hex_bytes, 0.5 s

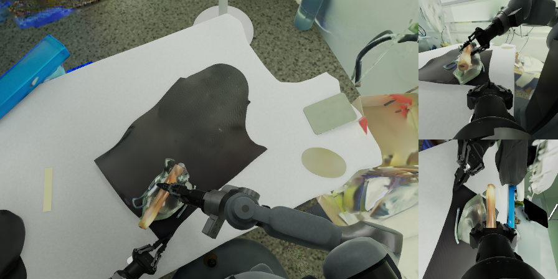R -146 1070 191, -80 51 31, -45 -86 25, 33. L -134 1150 41, 59 49 64, 74 0 -68, 9. Camera 1159, 0 95 31, 100 0 0

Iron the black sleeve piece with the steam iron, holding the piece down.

6C66CD61C84F7B67BFD00800800800800800800FFF
